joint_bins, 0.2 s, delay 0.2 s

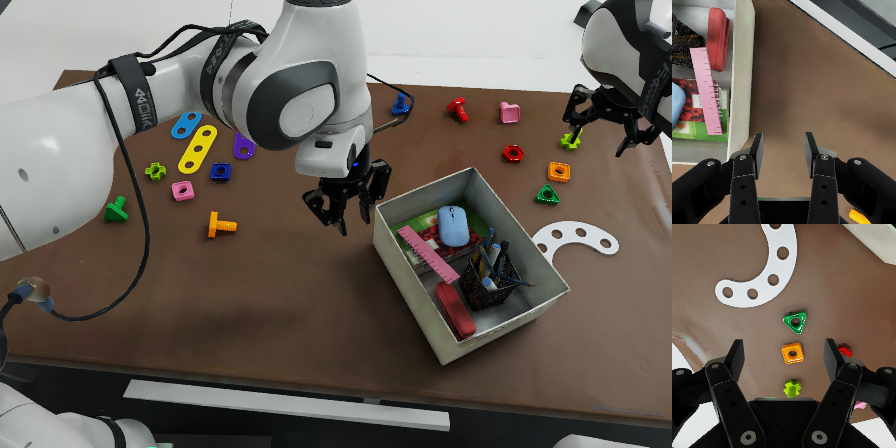R joints -17 -5 15 -109 -2 103 -156, 531 -425 254, -3 -7 -100, 41 91 -7, 70. L joints -25 1 -24 -104 -13 102 104, 355 -21 240, -19 -13 -97, -55 83 0, 41. Camera -8 -38 847, 51 6 -86, 9 -100 -2

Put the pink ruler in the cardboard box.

128 128 128 128 128 128 128 204 128 129 128 128 127 129 129 121
